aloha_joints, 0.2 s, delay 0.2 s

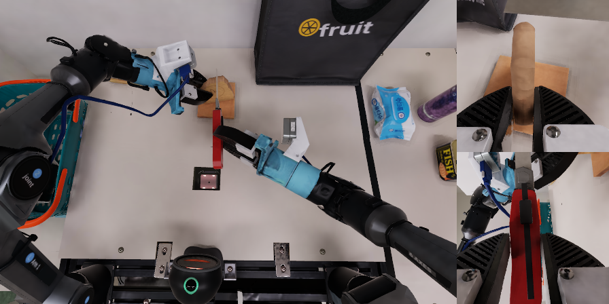R joints 21 91 -26 -43 -59 109, 298 -9 152, 52 84 -15, -7 -13 -99, 30. L joints -11 126 -95 -55 59 99, 454 38 69, 13 -73 -67, -98 -17 0, 16. Camera 143 -25 585, 28 1 -96, 1 -100 -1
[-0.188, 2.198, -1.652, -0.967, 1.026, 1.730, 0.17, 0.369, 1.588, -0.449, -0.753, -1.026, 1.908, 0.31]

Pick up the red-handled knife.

[-0.188, 2.198, -1.652, -0.967, 1.026, 1.730, 0.00, 0.399, 1.429, -0.453, -0.768, -0.687, 1.805, 0.00]
